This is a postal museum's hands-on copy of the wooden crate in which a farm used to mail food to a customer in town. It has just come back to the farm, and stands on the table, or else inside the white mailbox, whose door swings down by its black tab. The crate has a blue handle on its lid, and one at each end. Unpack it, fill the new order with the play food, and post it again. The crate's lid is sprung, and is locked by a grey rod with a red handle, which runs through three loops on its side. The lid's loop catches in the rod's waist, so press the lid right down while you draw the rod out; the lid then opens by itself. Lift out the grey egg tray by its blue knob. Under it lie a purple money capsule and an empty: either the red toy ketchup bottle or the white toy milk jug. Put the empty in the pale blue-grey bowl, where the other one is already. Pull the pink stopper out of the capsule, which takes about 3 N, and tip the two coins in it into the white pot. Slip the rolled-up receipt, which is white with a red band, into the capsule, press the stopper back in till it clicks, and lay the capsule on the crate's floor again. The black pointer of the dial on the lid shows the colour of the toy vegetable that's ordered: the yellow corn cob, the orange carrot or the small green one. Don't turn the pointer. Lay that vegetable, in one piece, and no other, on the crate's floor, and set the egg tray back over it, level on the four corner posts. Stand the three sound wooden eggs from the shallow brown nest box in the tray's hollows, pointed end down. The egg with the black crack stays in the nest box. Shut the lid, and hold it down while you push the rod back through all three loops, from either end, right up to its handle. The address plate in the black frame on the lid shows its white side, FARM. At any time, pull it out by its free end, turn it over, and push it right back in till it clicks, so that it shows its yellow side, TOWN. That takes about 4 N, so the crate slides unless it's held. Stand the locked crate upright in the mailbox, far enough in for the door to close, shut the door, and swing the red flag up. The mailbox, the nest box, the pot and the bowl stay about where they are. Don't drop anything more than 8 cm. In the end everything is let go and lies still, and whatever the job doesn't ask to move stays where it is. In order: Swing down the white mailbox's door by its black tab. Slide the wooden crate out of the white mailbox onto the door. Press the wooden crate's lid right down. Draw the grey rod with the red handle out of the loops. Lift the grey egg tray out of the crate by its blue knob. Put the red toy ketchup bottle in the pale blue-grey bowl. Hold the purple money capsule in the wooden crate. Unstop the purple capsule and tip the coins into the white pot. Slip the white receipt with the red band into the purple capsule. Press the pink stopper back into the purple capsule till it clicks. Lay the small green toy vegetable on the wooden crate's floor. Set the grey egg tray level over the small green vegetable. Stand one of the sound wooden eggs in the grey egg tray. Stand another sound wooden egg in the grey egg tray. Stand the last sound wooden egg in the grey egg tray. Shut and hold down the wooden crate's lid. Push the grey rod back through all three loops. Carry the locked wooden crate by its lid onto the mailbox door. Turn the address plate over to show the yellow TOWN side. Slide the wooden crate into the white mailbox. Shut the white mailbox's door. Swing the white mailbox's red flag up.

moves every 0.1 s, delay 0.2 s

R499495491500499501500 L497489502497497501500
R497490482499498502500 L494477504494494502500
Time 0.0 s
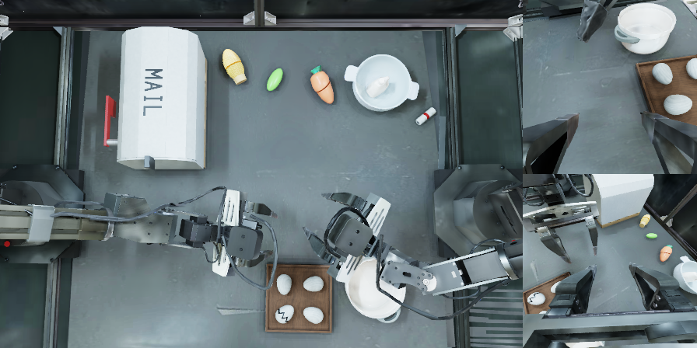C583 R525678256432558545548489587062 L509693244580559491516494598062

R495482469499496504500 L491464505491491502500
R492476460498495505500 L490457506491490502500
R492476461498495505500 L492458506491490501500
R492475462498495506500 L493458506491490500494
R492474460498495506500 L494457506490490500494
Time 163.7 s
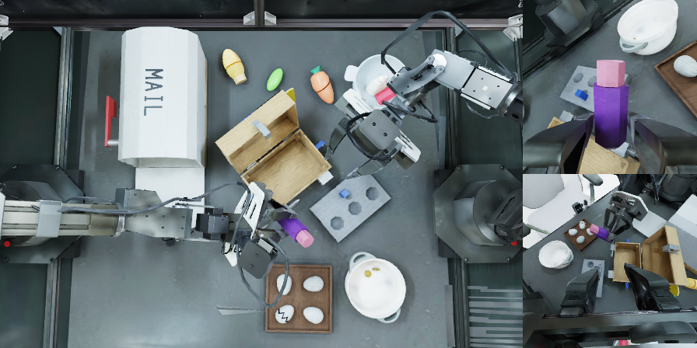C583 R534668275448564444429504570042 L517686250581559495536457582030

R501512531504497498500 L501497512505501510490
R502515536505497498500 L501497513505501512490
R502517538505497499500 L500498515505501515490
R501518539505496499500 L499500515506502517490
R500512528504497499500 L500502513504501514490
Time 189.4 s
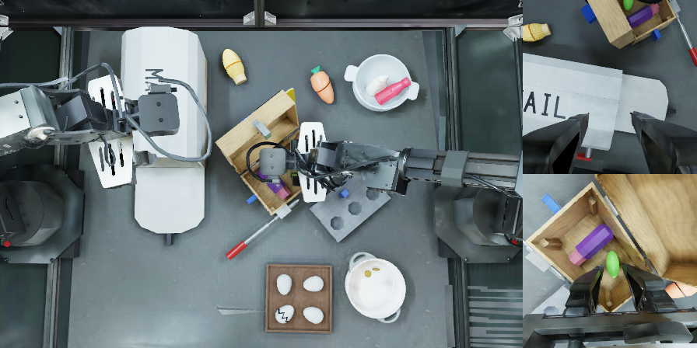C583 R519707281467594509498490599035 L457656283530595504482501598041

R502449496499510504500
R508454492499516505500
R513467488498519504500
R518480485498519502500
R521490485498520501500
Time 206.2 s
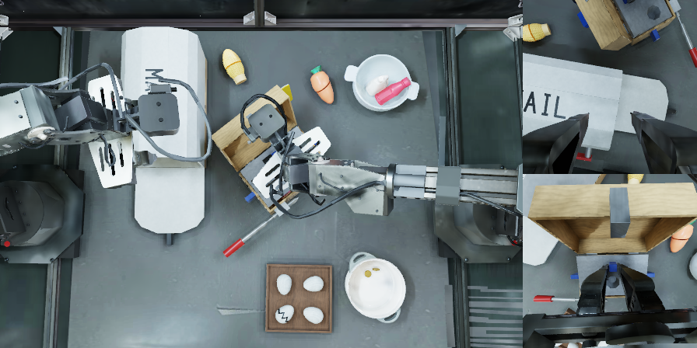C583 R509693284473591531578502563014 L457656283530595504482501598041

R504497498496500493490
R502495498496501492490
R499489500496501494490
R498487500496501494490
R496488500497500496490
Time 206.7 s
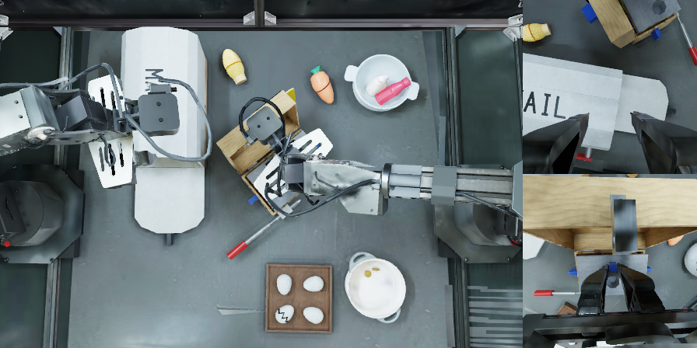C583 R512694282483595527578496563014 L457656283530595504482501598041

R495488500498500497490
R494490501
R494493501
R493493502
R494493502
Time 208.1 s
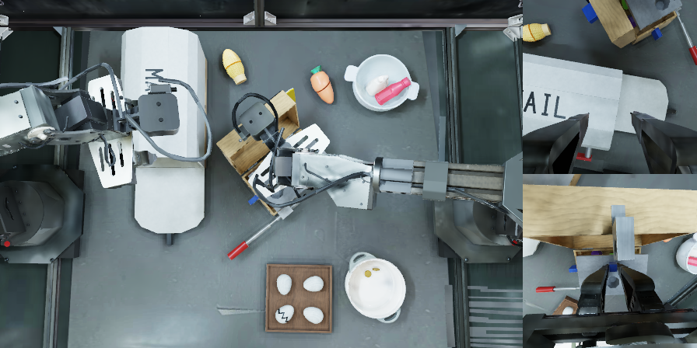C583 R512691282490597524577492563014 L457656283530595504482501598041

R499498500
R499498500
R499498500
R499498500
R499498500
R499498500
R499498500
R499498500
R499498500
R499498500
R499498500
R499498500
R499501501
R499505501500499501490
R500507501
R502509501
R502509501
R501509501
R500510501500500498490
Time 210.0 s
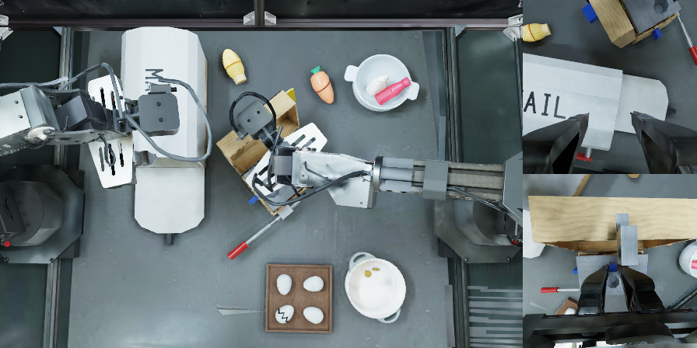C583 R510691282487596524577495564014 L457656283530595504482501598041

R498509501500500500490
R498509501501500503490
R501511501502500505490
R506512499503500506490
R508512498503500506490
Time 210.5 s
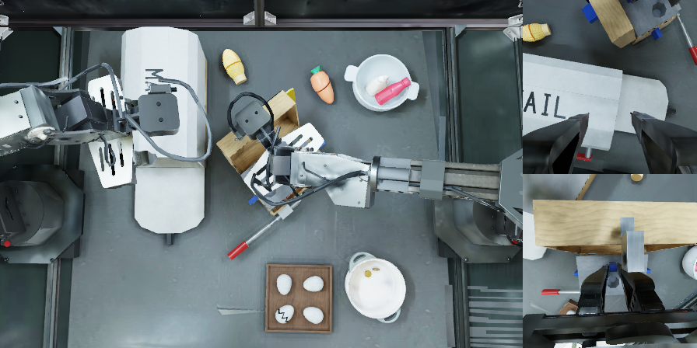C583 R509692283484596524577497564014 L457656283530595504482501598041

R508512499502500504490
R509515498
R509515498
R508514498
R508514498500501497490
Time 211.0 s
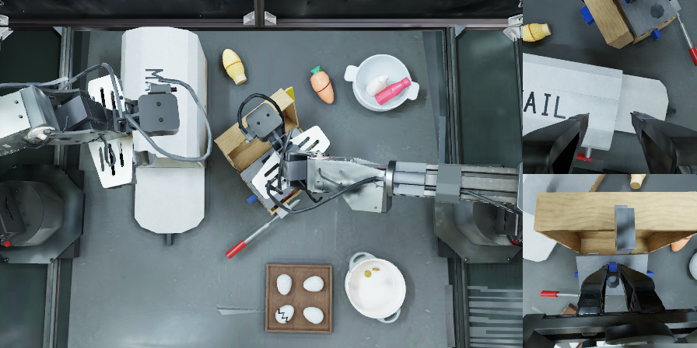C583 R509692283474592528577503564014 L457656283530595504482501598041

R508514498500501497490
R508514498500501497490
R508514498499500497490
R508514498499500497490
R508514498499501496490
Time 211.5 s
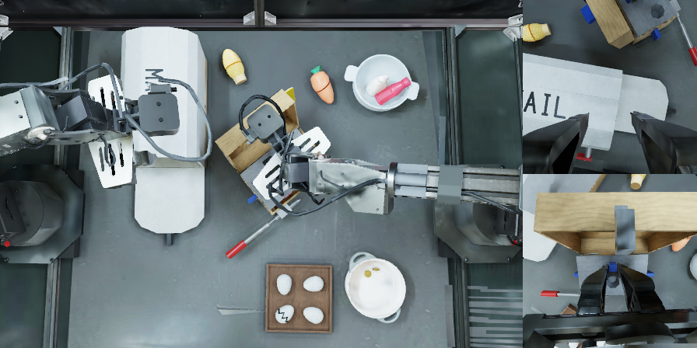C583 R509692283473592528577503564014 L457656283530595504482501598041

R508514498499501496490
R507514498499501496490
R508512498500501497490
R509511498500501498490
R510508498500500499490
R510507498500500500490
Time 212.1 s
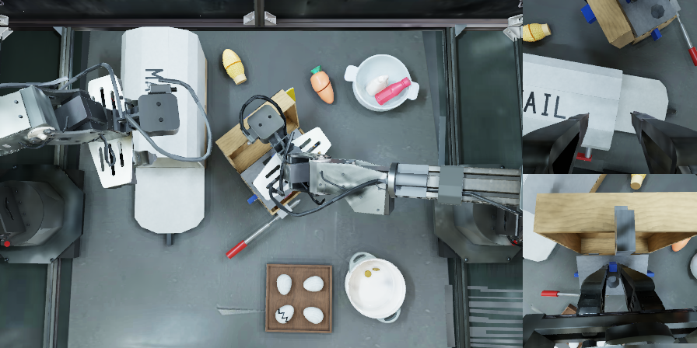C583 R509692283473592529577503564014 L457656283530595504482501598041

R509504498
R508502499501501501490
R508501499
R507501498501500501490
R507503498
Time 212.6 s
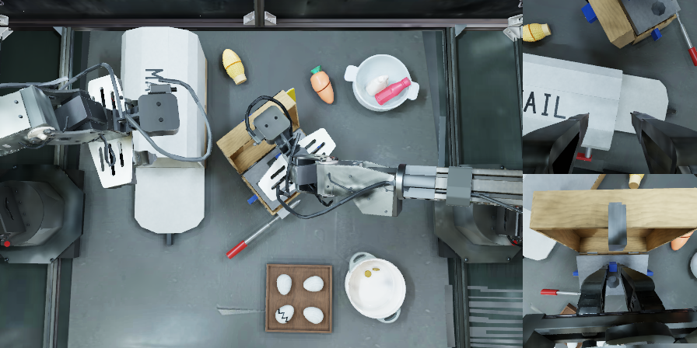C583 R511692283471591529577504564014 L457656283530595504482501598041

R506504497
R505506497
R505506498
R505506498
R505506497
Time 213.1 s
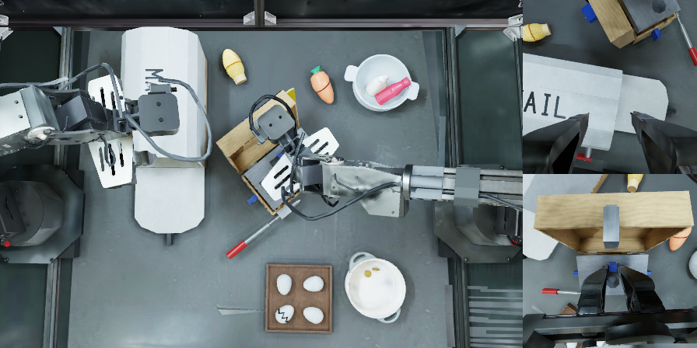C583 R511691283469590530577505564014 L457656283530595504482501598041

R505506497
R505506497
R505506497
R505506497
R505506498
R504505498
R503504498
R503504498
R503504498
R502503499
R502503499
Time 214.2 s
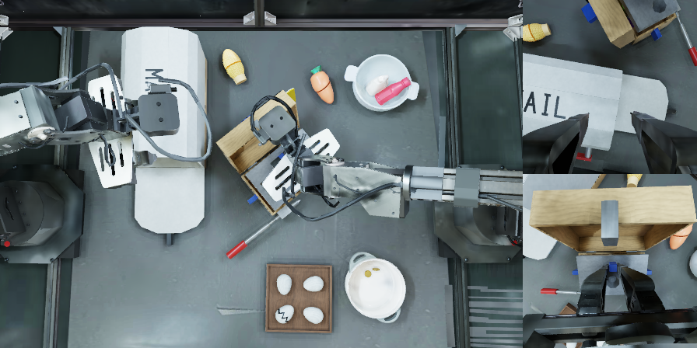C583 R512692282469590530577505564014 L457656283530595504482501598041

R502502499
R502502499
R502502499
R502502500
R502502500
R502502500
R502502500
R502502500
R500504500
R500505500499501499490
R500507500
R499509500499501498490
R498508501499501497490
R496507501499501497490
R495505502498500497490
R494504502498500497490
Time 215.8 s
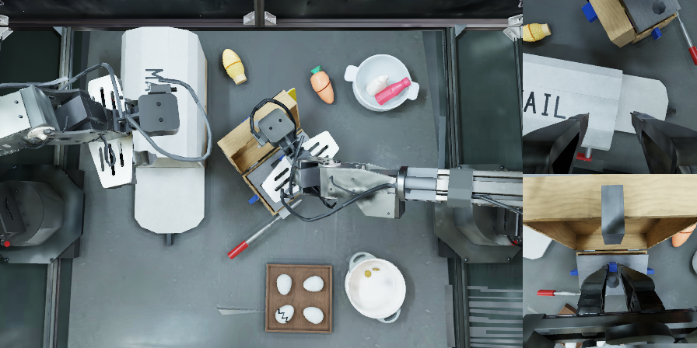C583 R512695282472592529578503563014 L457656283530595504482501598041

R495502501
R495501501
R495500502
R495499501
R495500501
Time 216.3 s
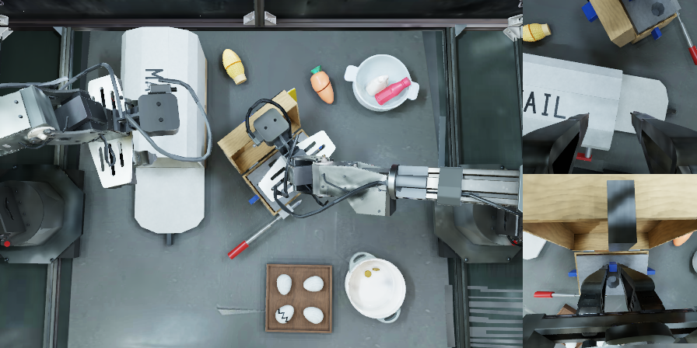C583 R512696282476593528578501563014 L457656283530595504482501598041

R495500501
R495500501
R495500501
R495500501
R496499501
R497499501
R498500501
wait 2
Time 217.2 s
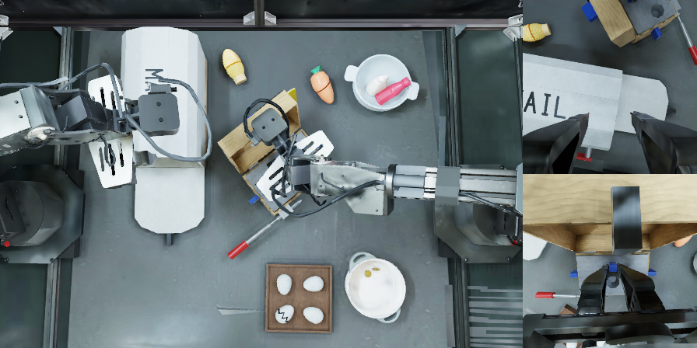C583 R511696282476593528578502563014 L457656283530595504482501598041

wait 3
R499499501500500501519
R499499501500500501519
R499500500500500500516
hold
hold
R500498500
R501498500
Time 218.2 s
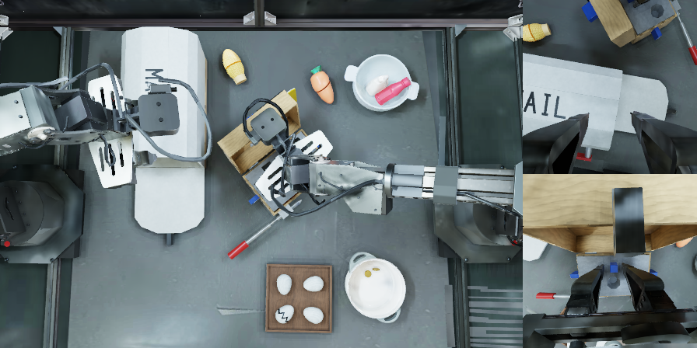C583 R511696282476593527578502563032 L457656283530595504482501598041

R500488500
R500477500
R499469500
R499467499
R499471494498502502500
R500475489497503502500
R501482481495504502500
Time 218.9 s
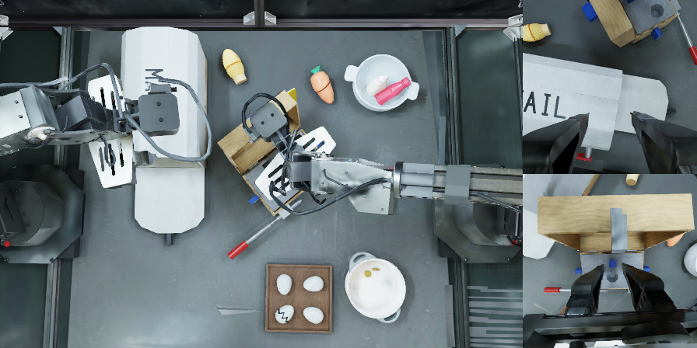C583 R511688282477594527579502562032 L457656283530595504482501598041

R501488474493506502500
R501494464490508502500
R502497457487510502500
R502496463489508502500
R503498462489508502505
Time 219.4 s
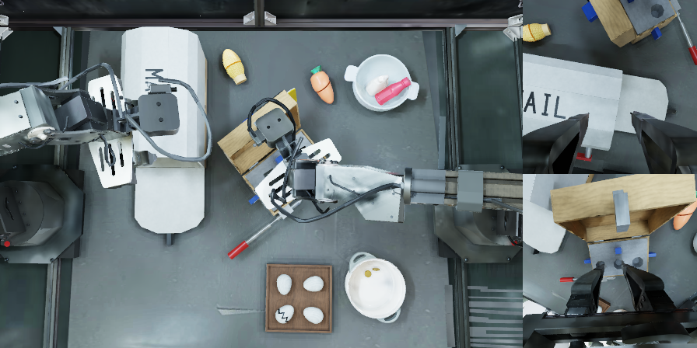C583 R512685273478596519584509553032 L457656283530595504482501598041

R505501459488509501505
R506502462489508501500
R507503461489508501500
R508503459488510501500
R507502463489508500500
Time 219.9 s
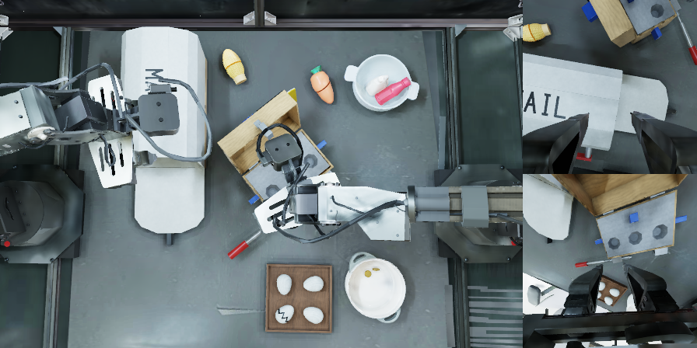C583 R512686258477597505590519539037 L457656283530595504482501598041

R507503461489508500500
R508503458487510501500
R508503462489508501500
R508503461488508501505
R508503459487510500505
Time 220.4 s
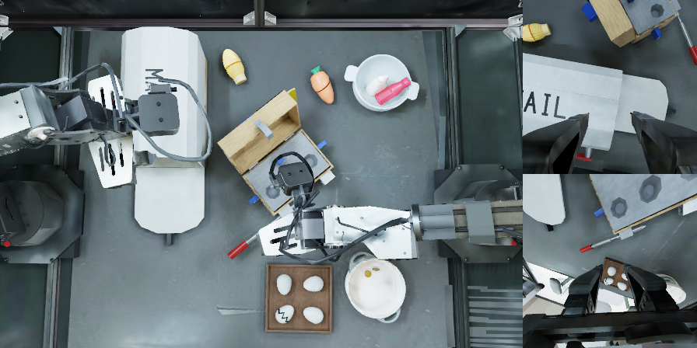C583 R514687242475596491594526521037 L457656283530595504482501598041

R507502467490507500500
R507502471492506500500
R507503472492507500500
R508506470491507500500
R508507473492505500500
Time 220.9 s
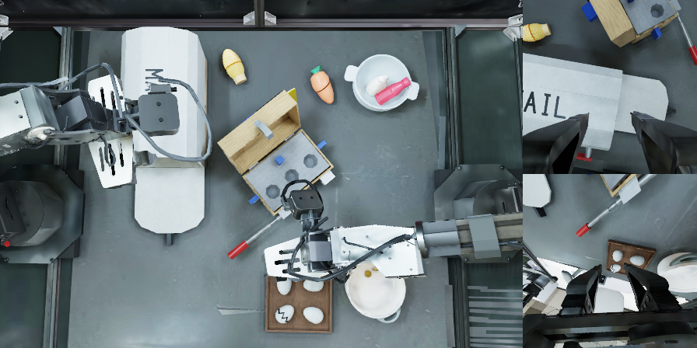C583 R515689227472593478596529502041 L457656283530595504482501598041

R507506481495503500500
R506509489497502500500
R506513494
R507515496
R507515497
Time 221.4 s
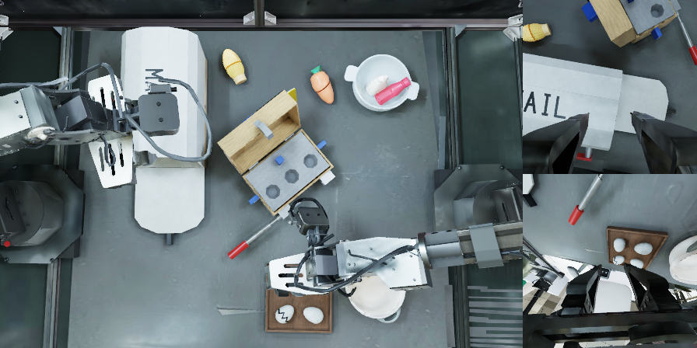C583 R515690220469591473595531495041 L457656283530595504482501598041

R507514497
R507510496
R507510497
R507512497
R507511497
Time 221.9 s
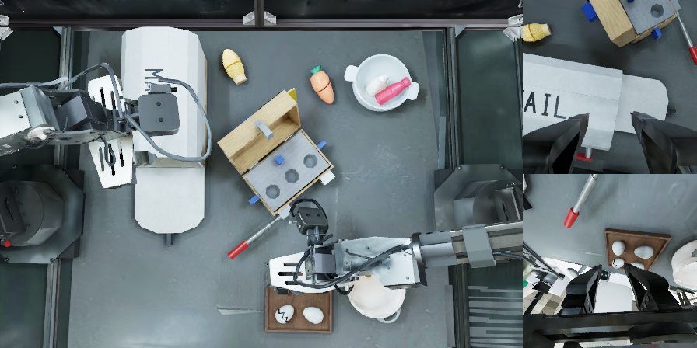C583 R515694220468591472595531494041 L457656283530595504482501598041

R507508497
R507506497
R507505497
R507505497
R506503497
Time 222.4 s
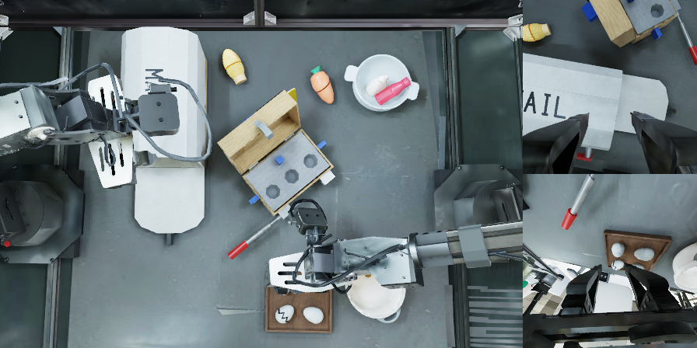C583 R515696220468591472595531494041 L457656283530595504482501598041

R503502498
R502501499
R502501499
R502501499
R502501499
R502501499
R502501499
R502501499
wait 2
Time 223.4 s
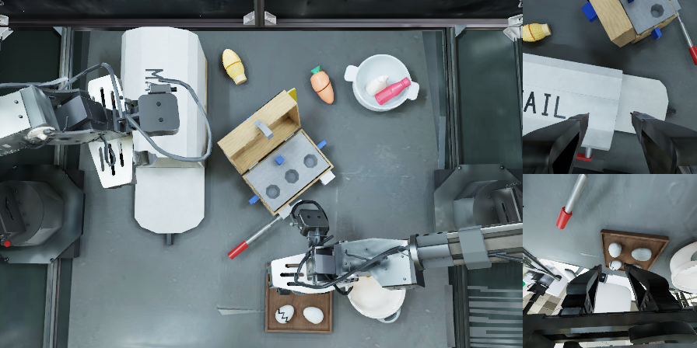C583 R516697219470591472595530495041 L457656283530595504482501598041

hold
R499506500
R497513500
R497519500
R497519501
R497513501
R498511501
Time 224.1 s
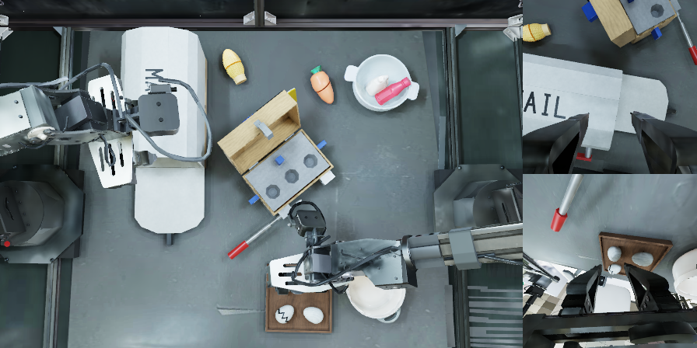C583 R516701219470591472595530496041 L457656283530595504482501598041

R498510502
R498510502
R498509502
R498507502
R498507502
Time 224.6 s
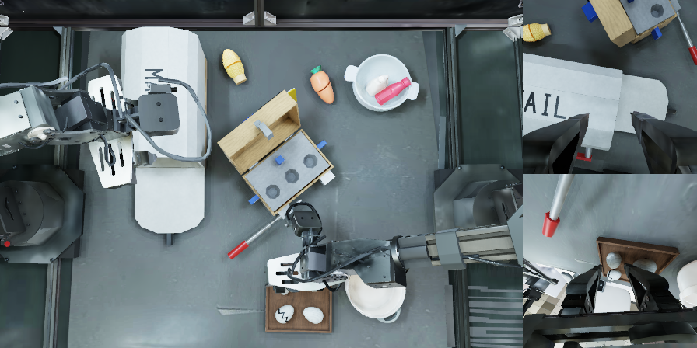C583 R515706219470591472595530496041 L457656283530595504482501598041

R498508502
R499505503
R499502503
R499501503
R499501503
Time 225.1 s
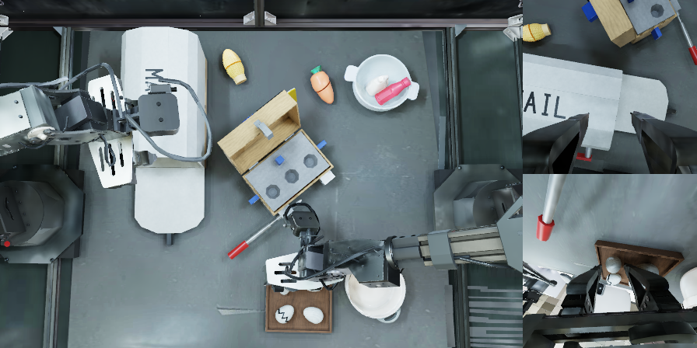C583 R514709219470591472595530496041 L457656283530595504482501598041

R499501503
R499500503
R499500503
R499499503
R499500503
R499499503
R499500503
R499499503
R499500503
R499499503
R499500503
R499499503
R499500503
R499499503
R499500503
R499499503
R499500503
R499499503
R499500503
R499499503
R499500503
R499499503500501500460
R499500503500501499460
R499499503500501499471
R499500503500501499471
R498500503500501500471
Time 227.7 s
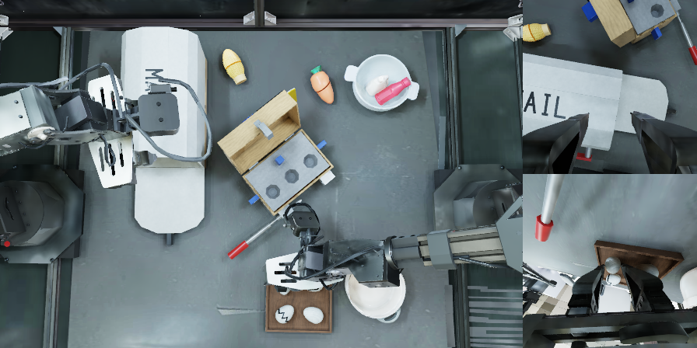C583 R515709219470591472595530496030 L457656283530595504482501598041

R498500503
R498500503
R498500503
R498500503
R498500503
R498500503
R499500502
hold
hold
hold
hold
hold
hold
R499500501
R499500501
R499499501
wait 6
R499489501
R499479501
R497470503502500501490
R496466503504500501490
R496470509511499501490
R496474514517498500490
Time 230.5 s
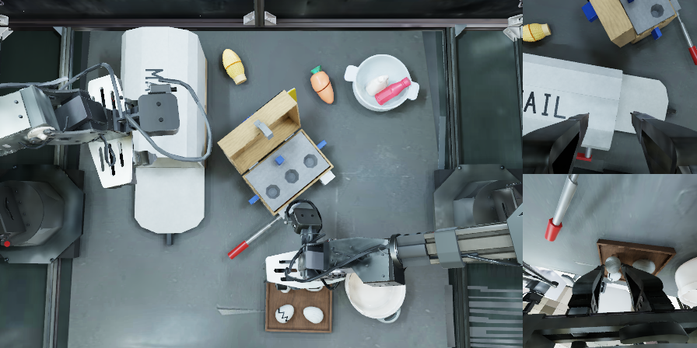C583 R515704221472593474596527494030 L457656283530595504482501598041

R496480517521497500490
R496483517522497500490
R496484518523497500490
R496486518523497500490
R496488518523497499490
